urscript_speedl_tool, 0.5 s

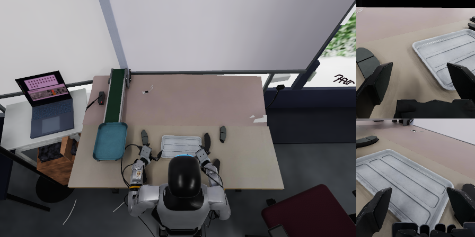R 85 1137 490, -51 28 81, 82 -14 56, 82. L -139 1141 508, 47 29 83, 87 -2 -49, 82. Camera 1189, 0 85 53, 100 1 0

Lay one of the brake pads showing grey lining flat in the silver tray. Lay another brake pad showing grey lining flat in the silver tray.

speedl(in_tool([-0.008, 0.102, 0.003, -0.30, -0.12, 0.18]), a=5) # right
rq_move(68) # right
speedl(in_tool([0.030, -0.046, 0.010, 0.30, -0.09, -0.13]), a=5) # left
rq_move(69) # left
